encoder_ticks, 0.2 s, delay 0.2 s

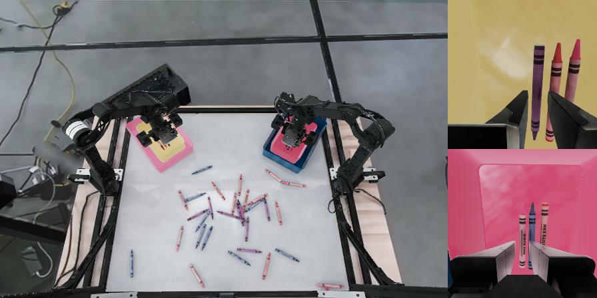R joints -50 97 55 -46 -2 -109, 215 -278 35, 0 0 -100, -53 -85 0, 17. L joints 49 101 60 -49 0 102, 224 265 32, 0 0 -100, -61 80 0, 16. Camera -296 10 1036, 42 0 -91, -1 -100 0
1480,3149,2672,1522,2025,808,17,2610,3202,2730,1493,2046,3206,16

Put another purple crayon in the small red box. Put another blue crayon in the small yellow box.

1492,3104,2717,1433,2028,821,17,2595,3169,2776,1414,2046,3190,17
